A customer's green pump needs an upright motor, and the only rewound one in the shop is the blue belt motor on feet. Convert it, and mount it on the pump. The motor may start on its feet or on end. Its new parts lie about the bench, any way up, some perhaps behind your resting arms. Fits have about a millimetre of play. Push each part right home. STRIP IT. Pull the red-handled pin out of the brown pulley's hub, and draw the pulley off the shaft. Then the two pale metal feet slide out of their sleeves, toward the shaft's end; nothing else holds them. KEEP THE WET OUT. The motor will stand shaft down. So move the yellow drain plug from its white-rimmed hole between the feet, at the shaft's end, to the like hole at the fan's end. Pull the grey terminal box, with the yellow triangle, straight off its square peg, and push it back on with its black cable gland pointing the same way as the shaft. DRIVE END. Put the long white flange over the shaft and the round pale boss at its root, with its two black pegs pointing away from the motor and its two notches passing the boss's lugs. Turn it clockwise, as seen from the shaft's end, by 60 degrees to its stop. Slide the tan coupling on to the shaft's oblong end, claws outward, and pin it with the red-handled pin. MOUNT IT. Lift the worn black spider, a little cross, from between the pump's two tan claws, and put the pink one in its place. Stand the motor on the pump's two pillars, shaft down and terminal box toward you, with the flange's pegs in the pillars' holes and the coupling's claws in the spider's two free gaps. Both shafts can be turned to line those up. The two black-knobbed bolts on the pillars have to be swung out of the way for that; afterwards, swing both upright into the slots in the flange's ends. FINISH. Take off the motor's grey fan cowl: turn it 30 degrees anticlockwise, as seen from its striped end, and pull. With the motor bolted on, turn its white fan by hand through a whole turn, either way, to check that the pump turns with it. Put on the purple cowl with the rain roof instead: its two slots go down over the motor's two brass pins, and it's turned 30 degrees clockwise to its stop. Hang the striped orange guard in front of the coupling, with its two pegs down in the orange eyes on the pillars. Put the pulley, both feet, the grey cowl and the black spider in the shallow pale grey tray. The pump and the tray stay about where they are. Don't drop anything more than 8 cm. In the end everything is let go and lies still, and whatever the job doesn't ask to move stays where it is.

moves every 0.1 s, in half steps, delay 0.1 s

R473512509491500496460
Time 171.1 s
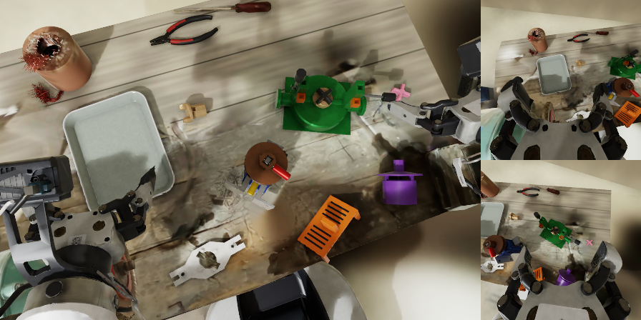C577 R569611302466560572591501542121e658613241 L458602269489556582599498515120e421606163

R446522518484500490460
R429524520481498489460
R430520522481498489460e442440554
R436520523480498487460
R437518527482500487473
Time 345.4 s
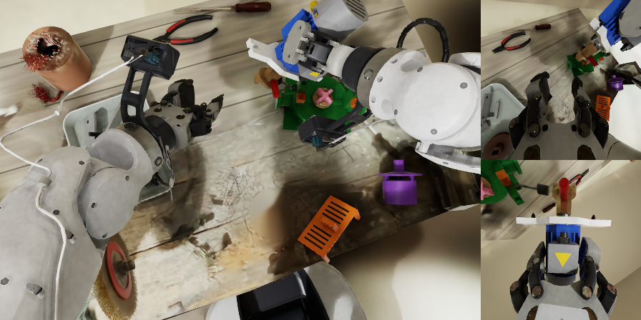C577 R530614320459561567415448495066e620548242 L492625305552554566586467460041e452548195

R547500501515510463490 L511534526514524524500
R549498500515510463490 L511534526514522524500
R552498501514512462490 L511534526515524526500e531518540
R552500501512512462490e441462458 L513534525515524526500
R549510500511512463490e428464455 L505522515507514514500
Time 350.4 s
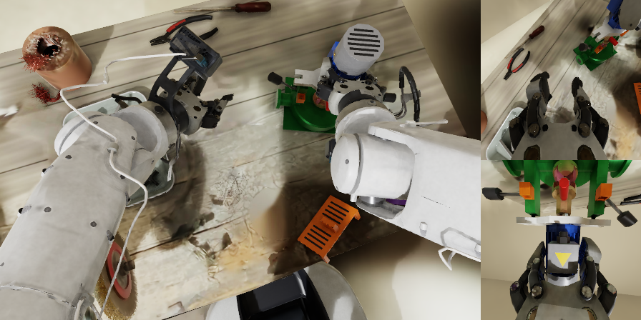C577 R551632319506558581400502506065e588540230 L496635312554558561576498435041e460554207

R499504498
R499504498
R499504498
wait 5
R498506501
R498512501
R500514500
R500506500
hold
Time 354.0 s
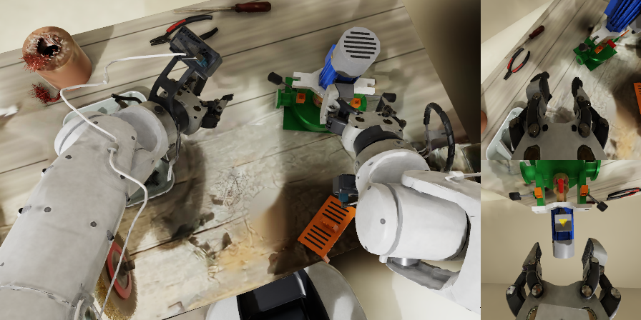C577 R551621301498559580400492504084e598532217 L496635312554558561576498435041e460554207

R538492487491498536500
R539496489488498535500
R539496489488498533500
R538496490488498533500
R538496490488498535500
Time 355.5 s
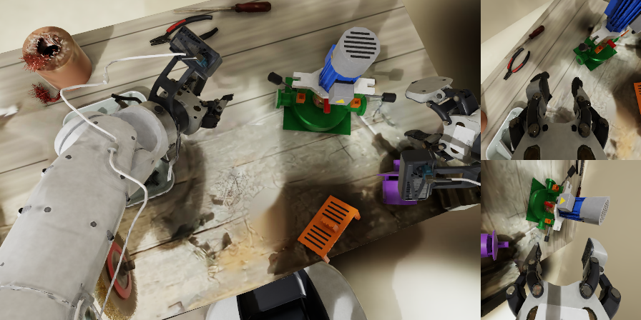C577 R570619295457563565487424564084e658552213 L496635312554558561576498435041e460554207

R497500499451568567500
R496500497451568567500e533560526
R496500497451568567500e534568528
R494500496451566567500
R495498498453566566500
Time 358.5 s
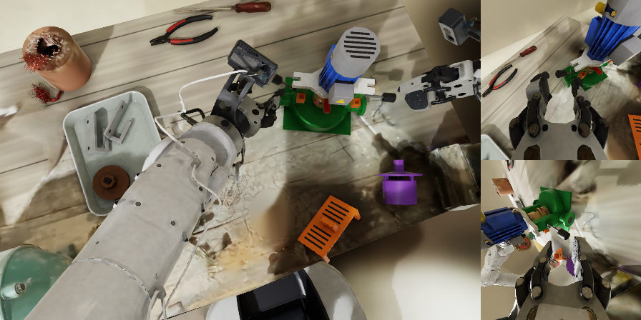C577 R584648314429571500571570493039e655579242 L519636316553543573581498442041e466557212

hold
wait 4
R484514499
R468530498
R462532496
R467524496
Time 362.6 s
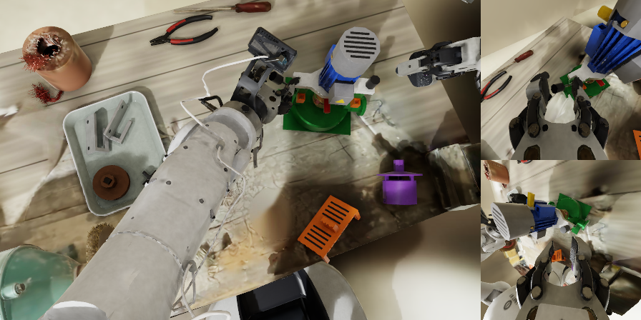C577 R573625314443581516581551528032e653568238 L527638323552543574582499443039e472562217

R523482493533480499500e546532468 L542488490500502500491
R525484492535482498500e546538468 L541498488
R521482492535482498500 L538500490
R519482493534482496500 L532500493
R521482494533482495500 L520500495
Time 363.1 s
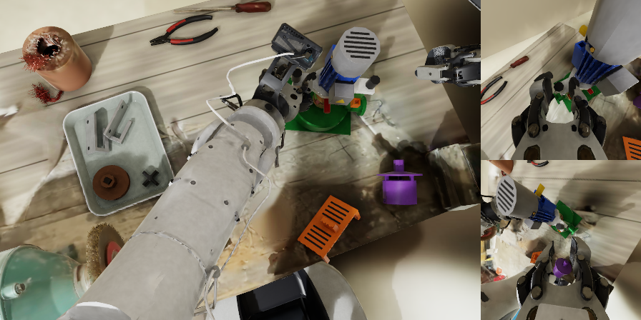C577 R579621313442576530575536556031e663574230 L535635322552542574582499443029e475560217

R523482493535482494500 L509500496
R520484495533484495500 L504500496
R514488493527488495500 L504500496
R513490494521490496500 L505500497
R507494496511494499500 L505500497
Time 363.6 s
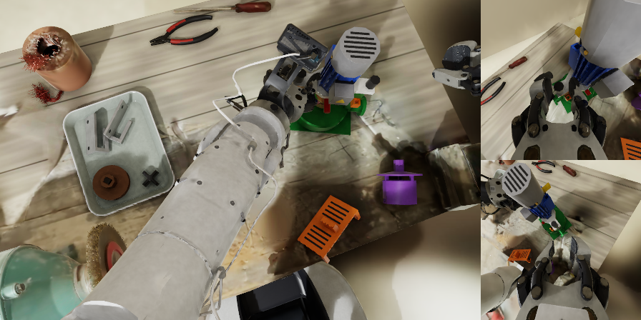C577 R584618312441569542567513573031e670582224 L536635322552542574582499443029e476560217

R508494498510496497500 L505500497
R510494497515494495500 L505500497
R511492495518492496500e513540489 L505500497
R511494495518492496500e513540489 L505500497
R505498497510496497500 L505500497
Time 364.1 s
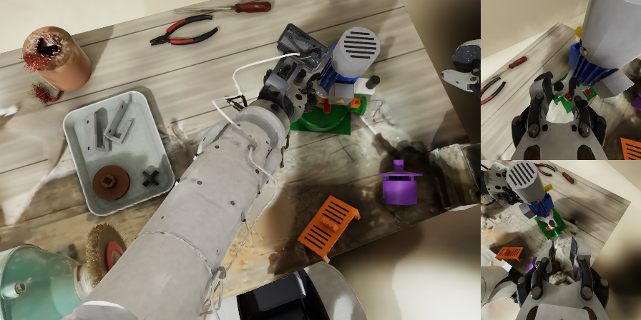C577 R586616312441565548563501577031e672588221 L536635322552543574582499443029e476560217

L504500498
L504500498
L504500498
L504500498
L504500498
L504500498
L504500498
L504500498
L504500498
hold
L504500498
hold
L492488493
L481476489
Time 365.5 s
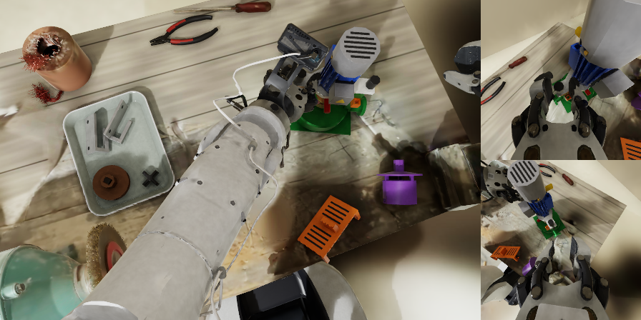C577 R587616311441565549562498578031e673590221 L537635322552543574582499443029e476559216

L479442477493500504500
L479416468485498510500
L495394467481498516500
L503394470479498520500
L521402479482498518540
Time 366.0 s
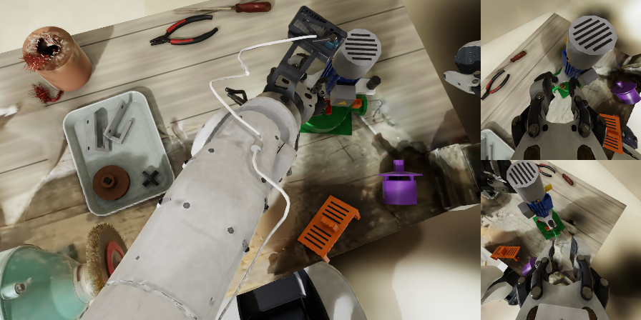C577 R587616311441565549562498578031e673590221 L536621313549558565581497442029e476547208

L531412491485498514540
L529446504493498508540
L518470513501498502522
L506492513500496500510
L504494512
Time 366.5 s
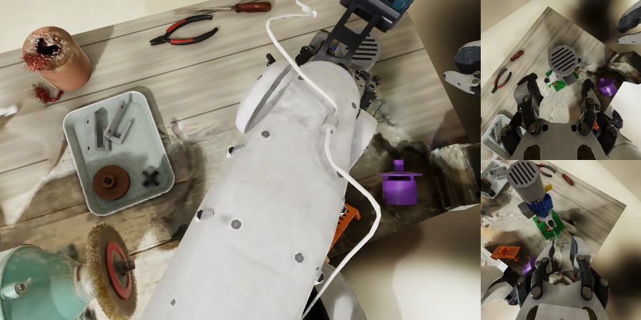C577 R587616311441565549562498578031e673590221 L544608310544568559581498441080e483540203

L503496510
L503494510
L504494512
L501496511
L496498509
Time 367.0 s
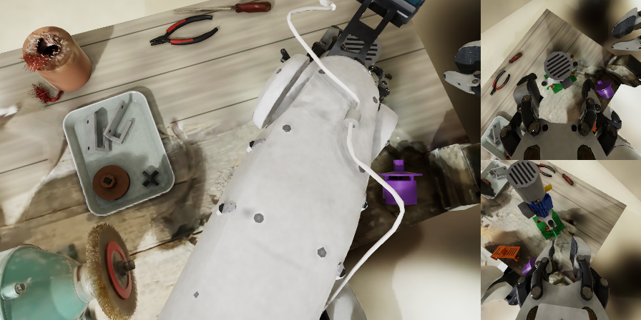C577 R587616311441565549562498578031e673590221 L548607311544568559581498442081e485541204

L490498507
L488498508
L488498508
L488498508
L488498508
L488498508
L489498505
L493498504
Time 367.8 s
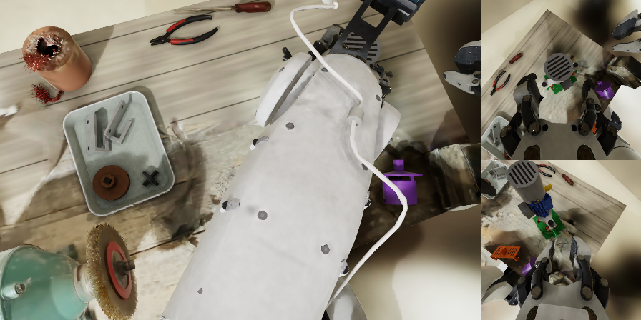C577 R587616311441565549562498578031e673590221 L548607311544568559582498442081e486541204

L495498503
L496498502
L496498502
L496498502
L496498502
L496498502
L496498502
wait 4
L507510510
L513522521
L517530521501498502500
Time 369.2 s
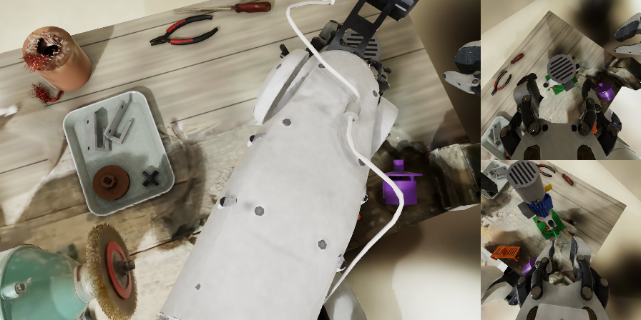C577 R587616311441565549562498578031e673590221 L547607313543567560582498443081e486542205

L515526517
L515520513
L509514509
L508512507
L508510507
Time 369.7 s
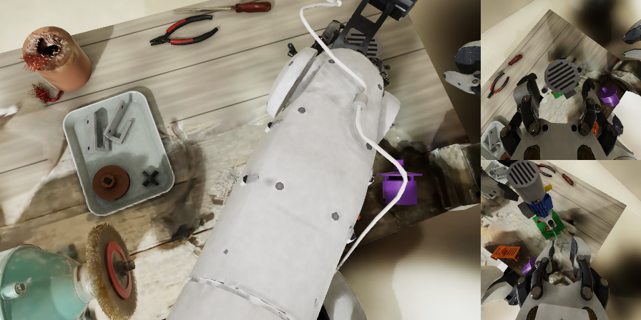C577 R587616311441565549562498578031e673590221 L550612317542568561583498444081e489545209

L511512508500498500500
L509512509
L511514508
L508512507e495514512
L505508502500500500460e493510508
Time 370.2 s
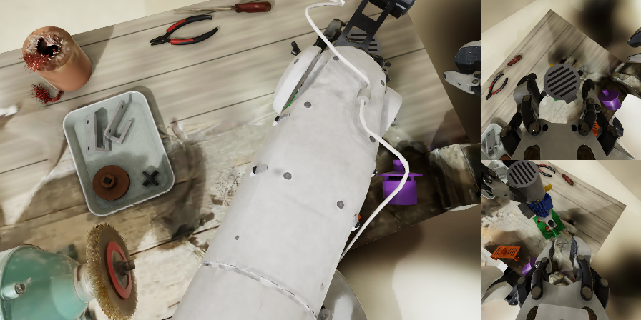C577 R587616311441565549562498578031e673590221 L551614319541567561584499445081e490548211

L505502497499500498460
L504500498500502500460
L502500499500502500460
L502500499500500500460
L502500499500500500460
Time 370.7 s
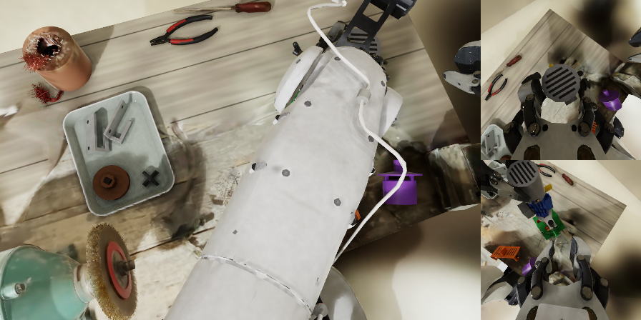C577 R587616311441565549562498578031e673590221 L552615319542567561583499445067e490548212

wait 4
L502502499
L502504499
L500502500500486500490
L500502500500470500490
L503504496500466500490
L503504496501466502490
L503504496499466503490
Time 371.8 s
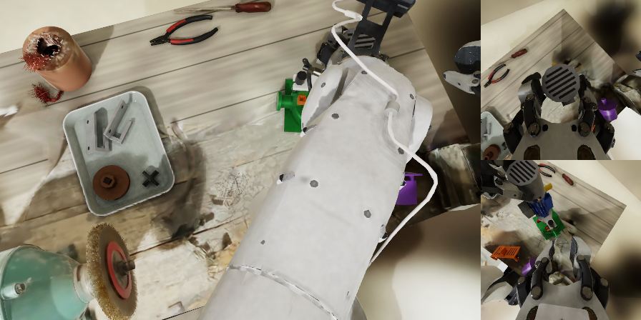C577 R587616311441565549562498578031e673590221 L551615320528567569593498464067e493547211

L503504496498466501490e521510507
L502502499500464500490e519516511
L502502499500464500490
L506502499500480500490
L504502500
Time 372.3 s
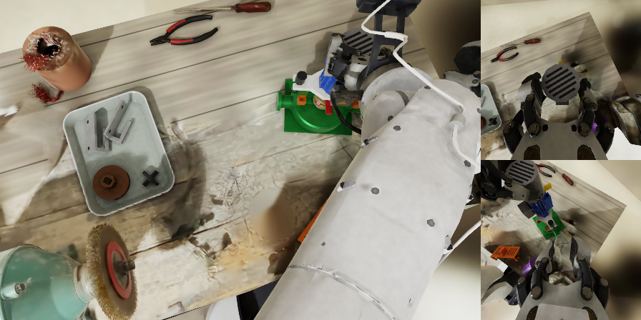C577 R587616311441565549562498578031e673590221 L550615320505568574600499494067e499549211

hold
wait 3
L502492499
L502482499
L500474500
L501468502
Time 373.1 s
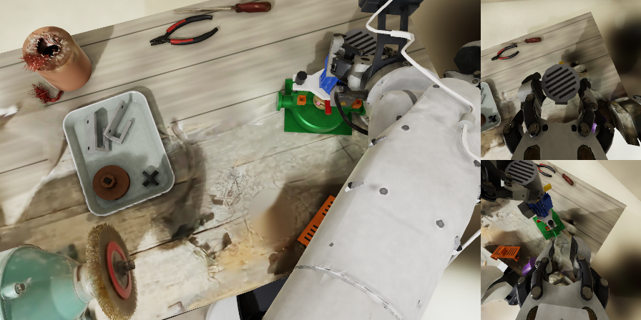C577 R587616311441565549562498578031e673590221 L550614320505568573600498495067e500549211

L501476502e489500501
L502486504e488504504
hold
hold
hold
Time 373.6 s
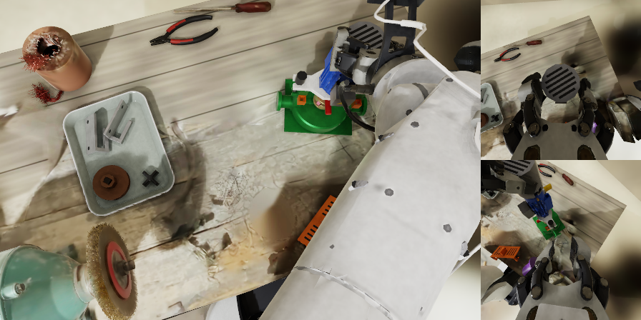C577 R587616311441565549562498578031e673590221 L550610320505568574600498495067e499548211

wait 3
L500476500
L500454500
L487444500502506499490
L474452497504510498490
L450486494504512498490
L438516488504518498490
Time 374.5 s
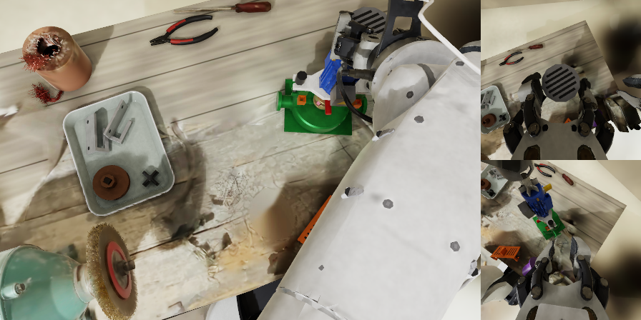C577 R587616311441565549562498578031e673590221 L547601320509567574599497490067e495545208

L430534486502520499490e411494488
L453524490502512499490
L456526488501512497490
L448528486503518496490
L426534486503518496490
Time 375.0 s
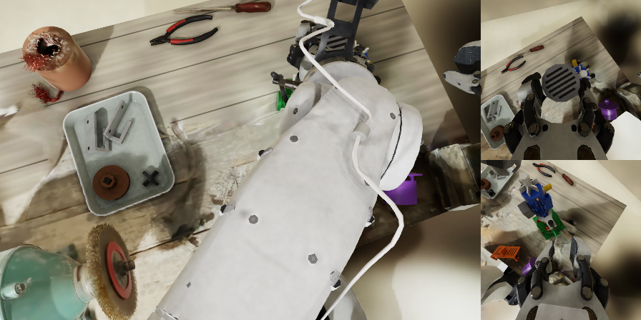C577 R587616311441565549562498578031e673590221 L535606317522564574597497474067e479543205

L453526490499512498490
L454526489499510498490
L446528487502516499490
L426538486502514499490
L454526489502508499490
